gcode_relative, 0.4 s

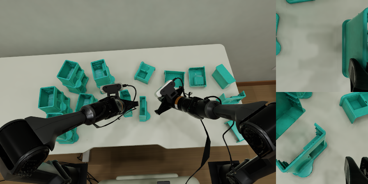R 317 -73 121, 48 50 -72, 69 -72 -3, 13. L 277 107 129, 34 -6 -94, 11 -99 10, 2. Camera 25 8 852, 40 3 -91, -1 -100 -4

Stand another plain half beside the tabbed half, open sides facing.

T1 G91 G1 X-29.7 Y22.4 Z-47.1 A7.9 B-6.1 C30.7 S12.4
T2 G91 G1 X-1.8 Y-20.2 Z-37.9 A1.8 B0.6 C-2.2 S0.0
